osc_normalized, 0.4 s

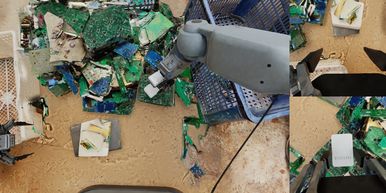R 470 -67 146, -23 26 -94, 75 67 0, 52. L 241 378 184, 8 -42 -91, -98 -21 1, 100. Camera 301 8 796, 19 -5 -98, 4 -100 6

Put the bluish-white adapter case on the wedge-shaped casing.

[-0.006, 0.007, 0.001, 0.000, 0.000, 0.000, 0.23, 0.000, 0.000, 0.000, 0.000, 0.000, 0.000, -1.00]
